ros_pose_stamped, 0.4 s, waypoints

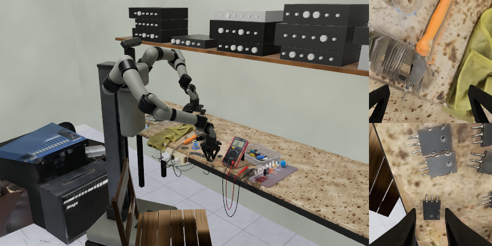R 490 -61 17, 0 0 -100, 56 83 1, 33. L 303 194 136, -2 0 -100, -100 -3 2, 89. Camera 943 -1639 819, -34 88 -34, 93 36 0
right_pose: {position: {x: 0.4901, y: -0.0606, z: 0.0169}, orientation: {x: 0.291, y: 0.957, z: 0.003, w: 0.002}}
right_gripper: {position: 0.0330}
left_pose: {position: {x: 0.3029, y: 0.1936, z: 0.1359}, orientation: {x: 0.719, y: -0.695, z: -0.007, w: 0.008}}
left_gripper: {position: 0.0894}

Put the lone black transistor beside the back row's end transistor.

right_pose: {position: {x: 0.4890, y: -0.0596, z: 0.0089}, orientation: {x: 0.292, y: 0.956, z: 0.002, w: 0.001}}
right_gripper: {position: 0.0331}
